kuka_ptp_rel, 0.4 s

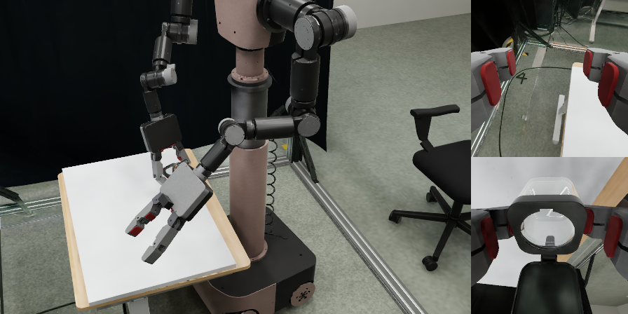R joints -75 105 -150 43 23 -53 -53, 292 -80 56, -8 31 -95, -98 -18 3, 58. L joints -87 -92 110 -93 23 46 -29, 612 408 264, 75 0 -66, -1 -100 -1, 106. Torso joints 235. Base. Camera 911 1478 1306, -41 -72 -56, -87 50 0

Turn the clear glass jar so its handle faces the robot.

R: PTP_REL {A1 3.48, A2 0.94, A3 -0.18, A4 -4.46, A5 5.65, A6 0.91, A7 -8.73}
R: GRIP(2.1)
